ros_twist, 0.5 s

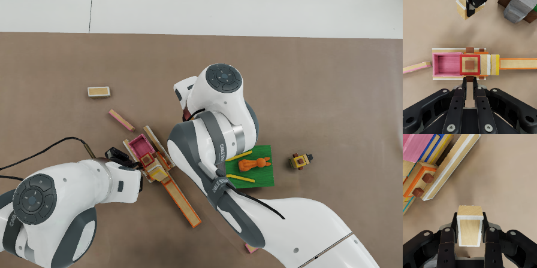R 571 29 83, -16 24 -96, 95 -22 -22, 32. L 466 162 147, 15 -21 -97, -82 -58 0, 13. Camera 452 1 864, 15 -2 -99, 0 -100 2

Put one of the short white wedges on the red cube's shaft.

right_twist: {linear: {x: -0.014, y: 0.017, z: 0.067}, angular: {x: 0.59, y: 0.19, z: 0.35}}
right_gripper: {position: 0.000}
left_twist: {linear: {x: 0.000, y: 0.000, z: 0.000}, angular: {x: 0.00, y: 0.00, z: 0.00}}
left_gripper: {position: 0.000}
